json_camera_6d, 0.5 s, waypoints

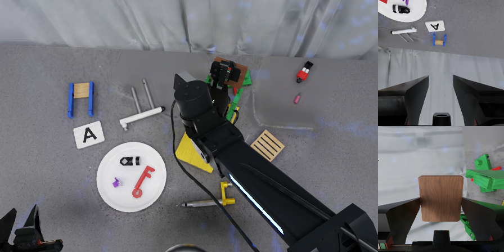R 90 -117 640, 35 -68 64, -13 64 75, 64. L -285 152 473, -12 -56 82, -99 16 -3, 36. Camera 768, 0 -31 -95
{"right": {"position": [0.090, -0.117, 0.640], "rotation": [0.926, 0.350, -0.141, -0.129, 0.644, 0.754], "gripper": 0.064}, "left": {"position": [-0.285, 0.152, 0.473], "rotation": [0.110, 0.816, 0.568, -0.987, 0.156, -0.033], "gripper": 0.036}}

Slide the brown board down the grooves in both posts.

{"right": {"position": [0.091, -0.115, 0.644], "rotation": [0.913, 0.388, -0.126, -0.149, 0.605, 0.782], "gripper": 0.022}, "left": {"position": [-0.284, 0.152, 0.473], "rotation": [0.111, 0.815, 0.568, -0.987, 0.156, -0.032], "gripper": 0.036}}
